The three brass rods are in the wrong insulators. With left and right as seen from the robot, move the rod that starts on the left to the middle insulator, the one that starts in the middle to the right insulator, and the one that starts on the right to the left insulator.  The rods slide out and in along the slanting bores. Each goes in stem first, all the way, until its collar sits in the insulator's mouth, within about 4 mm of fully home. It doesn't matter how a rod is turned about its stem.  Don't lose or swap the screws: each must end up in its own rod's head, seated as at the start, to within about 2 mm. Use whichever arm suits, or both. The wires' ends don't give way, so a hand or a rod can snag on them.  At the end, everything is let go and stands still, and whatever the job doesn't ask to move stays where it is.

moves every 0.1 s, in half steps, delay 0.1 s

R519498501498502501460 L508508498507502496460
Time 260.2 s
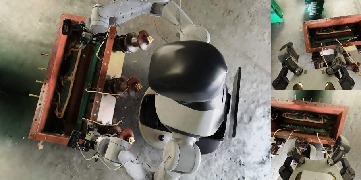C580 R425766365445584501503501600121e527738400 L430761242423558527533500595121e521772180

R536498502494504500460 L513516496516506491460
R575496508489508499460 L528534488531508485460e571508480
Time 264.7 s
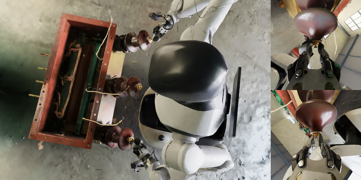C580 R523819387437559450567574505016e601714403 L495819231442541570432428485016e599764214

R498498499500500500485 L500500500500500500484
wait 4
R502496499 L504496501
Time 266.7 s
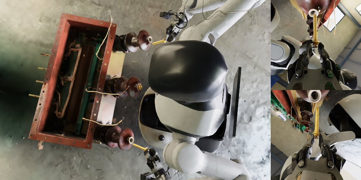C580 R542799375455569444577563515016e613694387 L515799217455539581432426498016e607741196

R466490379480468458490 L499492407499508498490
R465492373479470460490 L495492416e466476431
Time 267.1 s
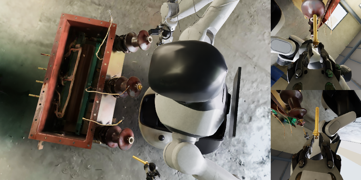C580 R536798354485569430588541522016e602699398 L515797202459539583432426501016e602738184

R466494368477482471490 L502498479
R467492368481488476490 L500498494
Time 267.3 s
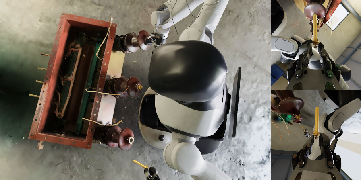C580 R532798337503563423592529526016e590712407 L515797196461540583431427503016e599735179

R470490369481492478490 Le492472479
R477488372486492481490 Le492468479
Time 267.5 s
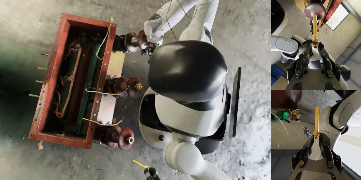C580 R528798324510558419594522527016e580722411 L515797196460540583432427503016e599734178

R478488375491494484490 L506502500
R481482379494494487490 L504500501
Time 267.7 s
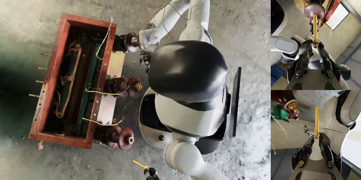C580 R525797311515554417595516528016e569732412 L515797196461540583432427503016e598731176

R486478381497494490490
R486472381503494495490
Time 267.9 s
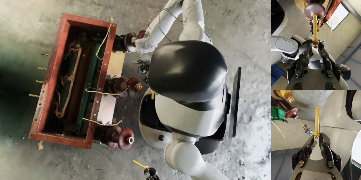C580 R523796299519552417595511529016e559740410 L515797196461540583432427503016e598731176

R489468378505494496490 Le495486491
R488458375509494502490 Le495486491
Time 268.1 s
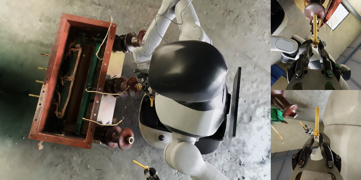C580 R521794290520554418595509530016e550746407 L515797196461540583432427503016e598731176

R486456375512494507490e353522412
R476448382516490514490
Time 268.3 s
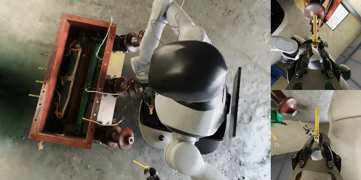C580 R519789274521558421595508531016e532751398 L515797196461540583432427503016e598729175

R466446391522488519490
R447438400527482530490
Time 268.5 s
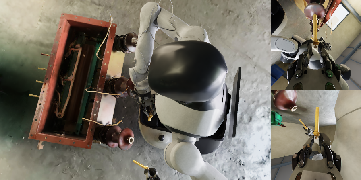C580 R518786265521563425594509534016e520751390 L515797196461540583431427503016e598729175

R439436409531476535490
R441452406532472541490
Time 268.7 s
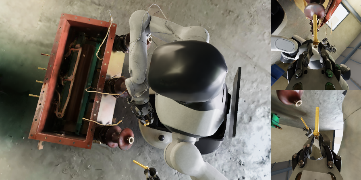C580 R513780255520572433590513541016e506746375 L515797196461540583431427503016e598729175

R450470404535470542490
R475510403536472534490
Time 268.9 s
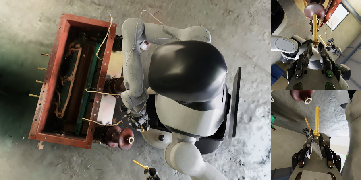C580 R507775246515582444583520552016e497736359 L515797196461540583431427503016e598729175

R494542404537474527490
R511578428531482516490
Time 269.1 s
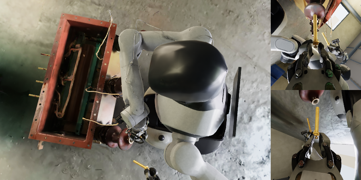C580 R504776234508591460572522566016e493726338 L515797196461540583431427503016e598729175

R519596449523490508490
R514582475515496502490
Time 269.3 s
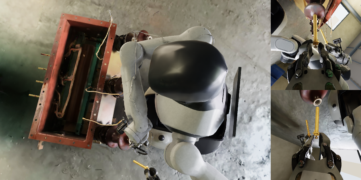C580 R505784227504595470567519572016e495725325 L515797196461540583431427503016e598729175

R513556488508498498490
R503528497
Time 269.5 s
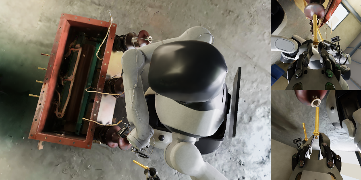C580 R507791224504597475566516574016e496727319 L515797196461540583431427503016e598729175

R504512499
hold
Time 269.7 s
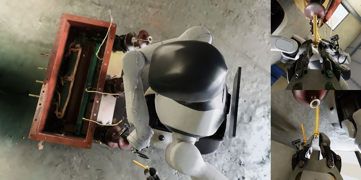C580 R507793224505597476566515574016e497728318 L515797196461540583431427503016e598729175

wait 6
R496504499499500502490
R494508500499498504490
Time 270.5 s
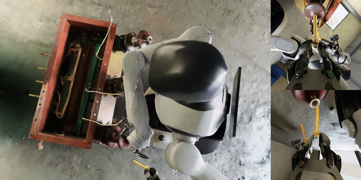C580 R507794224505597475566515574016e497728318 L515797196461540583431427503016e598729175

R490516503500496508490
R488524501501496512490
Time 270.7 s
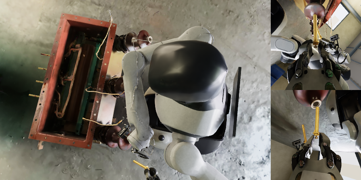C580 R506794224504597475565517574016e497728318 L515797196461540583431427503016e598729175

R493532504503490512490e505520495
R495534505505484511490e506522492
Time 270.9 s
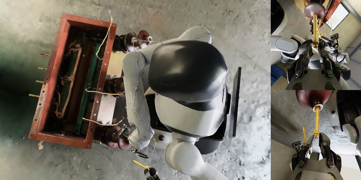C580 R504798224498597476562520576016e497729318 L515797196461540583431427503016e598729175

R497538511508476512490
R498538515510470514490
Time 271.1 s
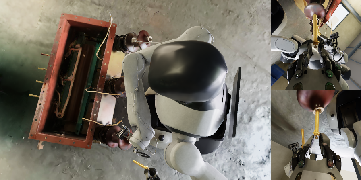C580 R504801225496597477555521581016e498731317 L515797196461540583431427503016e598729175

R494540514511474516490
R486542510507480517490
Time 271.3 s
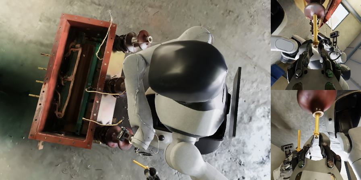C580 R504804226494598480547521586016e498732316 L515797196461540583431427503016e598729175

R482546509505488517490
R480546510503496518490
